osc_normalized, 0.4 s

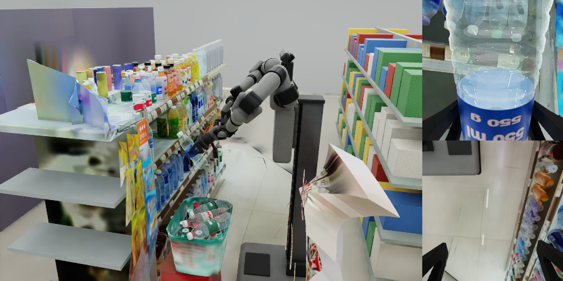R 294 -179 82, -3 1 -100, 100 0 -3, 89. L 444 117 83, 80 2 -60, -9 99 -9, 60. Camera 97 1851 779, 13 -93 -34, -99 -14 0

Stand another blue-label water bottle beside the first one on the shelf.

[0.000, 0.000, 0.000, 0.000, 0.000, 0.000, -0.98, 0.146, -0.259, 0.083, 0.063, -0.262, -0.114, 0.57]
